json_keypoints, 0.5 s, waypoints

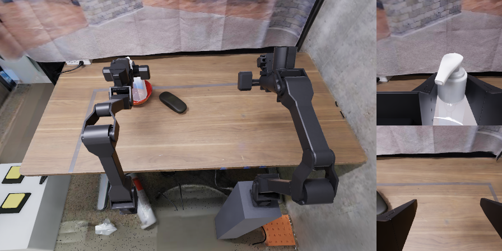R 354 -248 294, 79 2 -61, 2 -100 0, 85. L 552 257 213, 100 2 -10, 2 -100 0, 25. Camera -191 41 834, 55 -3 -84, -6 -100 0
{"right": {"points": [258.6, -250.3, 366.9, 353.0, -196.1, 294.2, 354.7, -300.9, 293.7]}, "left": {"points": [433.1, 254.7, 224.9, 552.9, 234.6, 213.2, 552.0, 279.7, 213.3]}}

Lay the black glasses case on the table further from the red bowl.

{"right": {"points": [258.5, -250.4, 366.8, 353.0, -196.1, 294.2, 354.6, -300.9, 293.6]}, "left": {"points": [433.1, 254.7, 225.8, 553.2, 222.3, 214.1, 551.8, 291.9, 214.3]}}
